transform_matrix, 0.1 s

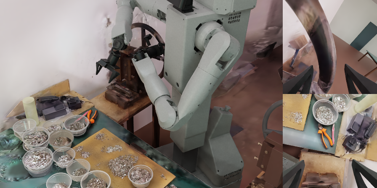R 437 -240 268, 54 4 -84, 50 -82 28, 87. L 40 -284 346, -91 -41 -7, -38 76 53, 57. Camera 975 1365 1317, -36 -74 -57, -90 43 0
right matrix: 0.681 0.497 0.537 0.437 0.569 -0.821 0.039 -0.240 0.461 0.279 -0.842 0.268; gripper: 0.087
left matrix: 0.167 -0.377 -0.911 0.040 -0.511 0.757 -0.407 -0.284 0.843 0.534 -0.067 0.346; gripper: 0.057

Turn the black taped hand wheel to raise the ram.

right matrix: 0.681 0.497 0.537 0.436 0.569 -0.821 0.039 -0.240 0.461 0.279 -0.842 0.266; gripper: 0.088
left matrix: 0.155 -0.394 -0.906 0.071 -0.520 0.747 -0.414 -0.272 0.840 0.536 -0.089 0.337; gripper: 0.058
